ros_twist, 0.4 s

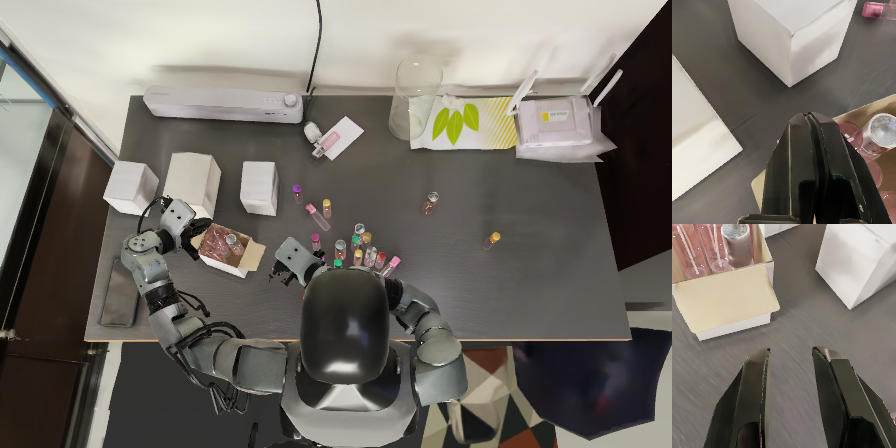R 240 147 112, 51 67 -54, 81 -58 3, 20. L 304 317 123, 60 -55 -58, -67 -74 2, 0. Camera -31 16 1053, 35 2 -94, 4 -100 -1

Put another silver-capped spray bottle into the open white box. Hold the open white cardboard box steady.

right_twist: {linear: {x: 0.028, y: -0.228, z: -0.013}, angular: {x: -0.02, y: 0.03, z: -0.19}}
right_gripper: {position: 0.036}
left_twist: {linear: {x: -0.003, y: -0.003, z: -0.002}, angular: {x: 0.00, y: 0.00, z: 0.00}}
left_gripper: {position: 0.000}
